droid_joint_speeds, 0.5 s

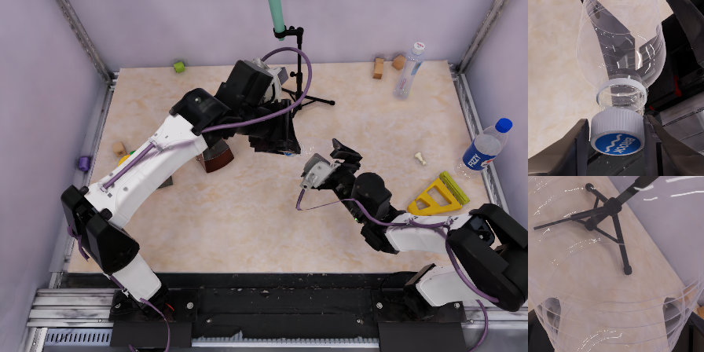R joints 40 78 19 57 10 -46, 328 -106 171, 87 49 -5, 38 -59 71, 60. L joints -43 95 100 -53 11 -35, 274 -16 280, 35 -59 -72, -31 -80 51, 29. Camera -168 4 952, 48 4 -87, 1 -100 -4

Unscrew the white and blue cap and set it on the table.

[0.01, 0.01, 0.00, 0.01, 0.01, 0.00, 0.78, 0.00, 0.01, 0.02, -0.02, -0.01, 0.00, 1.00]
